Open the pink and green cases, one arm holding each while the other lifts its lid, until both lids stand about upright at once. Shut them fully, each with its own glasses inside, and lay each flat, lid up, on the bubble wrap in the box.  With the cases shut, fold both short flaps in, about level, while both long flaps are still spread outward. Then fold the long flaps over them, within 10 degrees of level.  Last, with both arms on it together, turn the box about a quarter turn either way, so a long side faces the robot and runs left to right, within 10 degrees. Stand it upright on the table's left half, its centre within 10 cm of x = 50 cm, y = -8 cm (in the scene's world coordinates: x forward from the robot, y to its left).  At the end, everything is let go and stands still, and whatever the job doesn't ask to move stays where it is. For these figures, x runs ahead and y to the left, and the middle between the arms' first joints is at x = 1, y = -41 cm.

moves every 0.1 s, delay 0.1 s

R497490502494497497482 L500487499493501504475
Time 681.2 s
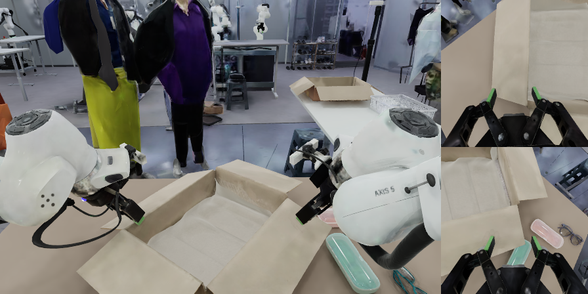C526 R548612391482585549581485556086e593506265 L437615396519588543584508446087e385506275

R494481505489494493482 L501475497486502507475
R485482515486493492468 L507473491482502509460
R480497520486494493477 L512487483482502508462
R475509524487494493469 L518503477483502508460
R477502525488493493478 L520503478483503508460
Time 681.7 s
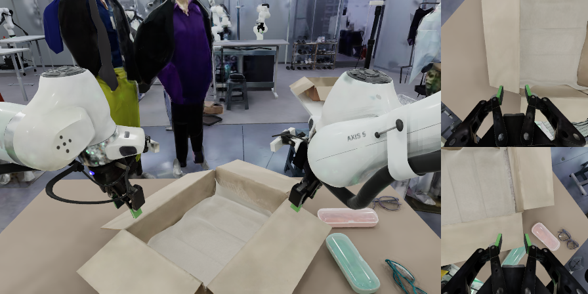C526 R540609398489596527573490568047e590507275 L441608389507599515580503440047e387505276

R487496513492496496487 L512500486490501504466
R489498511493497497478 L507499493495500502463
R488502510493496496483 L503501492496501502472
R484501514492496496486 L506501490494501503482
R491500511495498498495 L505499497497500501492
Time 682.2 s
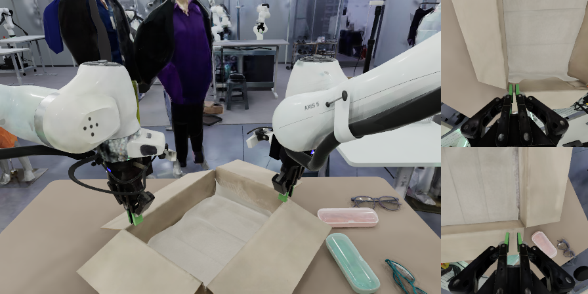C526 R532609405495599511566496575016e584509292 L446608382500600500579500438000e390505282

R495499506496498498483
R495498504496498498483
R492500507496498498483
R493501508497498498489
R495500505497498498500
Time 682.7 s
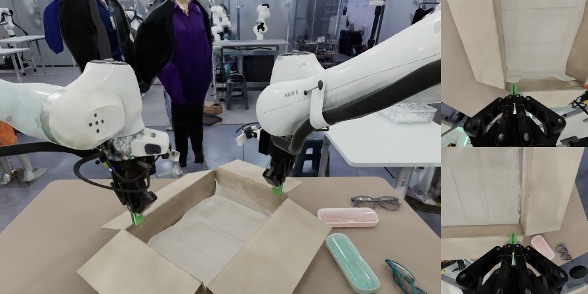C526 R530609408497600505564498577000e581512300 L447608382500600500579500438000e390505283

R495498505497498498500
R495500505497499498500
R495501505497499498500
R497500503
hold
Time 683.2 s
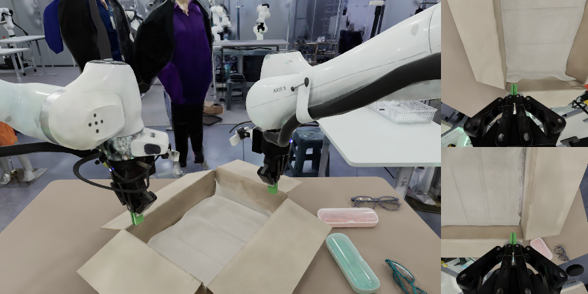C526 R527609410500600500562500579000e579514305 L446608382500600500579500438000e390505283

hold
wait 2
R503515500 L500515501
R505530501 L500530502
R505536504 L501537503
R501524510 L503524497
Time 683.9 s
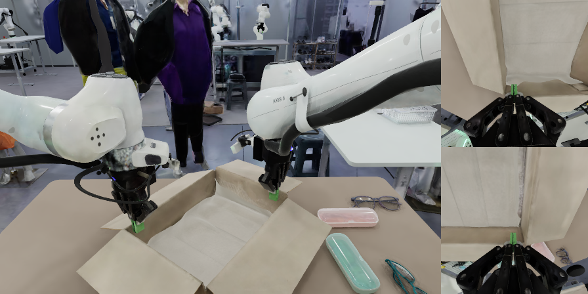C526 R529619410500600499562500578000e578516308 L446618383501600500579500439000e391505284

R497511514 L504512490
R488504522500496501500 L505504483500496500500
R481503528500491500500 L505502481500491500500
R479501527500491500500 L504499484500491500500
R478500524500490500500 L504499485500490501500
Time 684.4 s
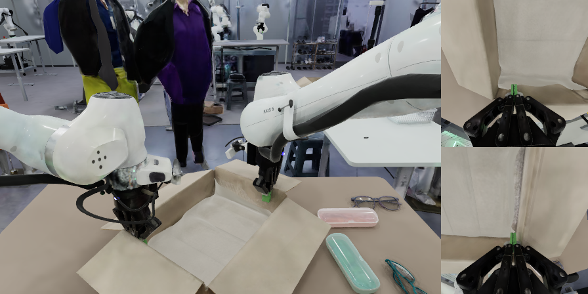C526 R522622422499600500552500585000e574523317 L449621375501600500585499448000e391505283

R477499524500487500500 L503501486500487501500
R483499517500492500500 L502501490500491501500
R481500517500492500500 L503500492500492500500
R479500519500488499500 L504500491499488500500
R481500517500492499500 L504501492499492501500
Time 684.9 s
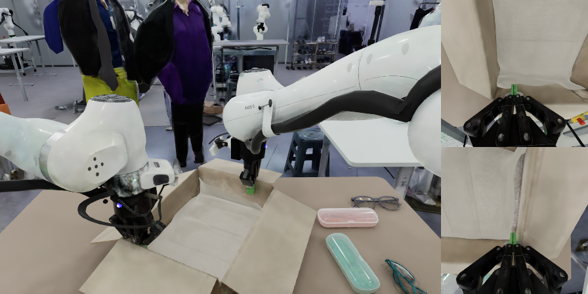C526 R512621431500600500534500594000e570530325 L451621370501600500594499465000e390505280

R486498508499495500500 L502497499500494501500
R490492501500494500500 L501493506500493500500
R491476495500496500500 L502477508500496500500
R495465492 L503463508
R499465493 L501464506
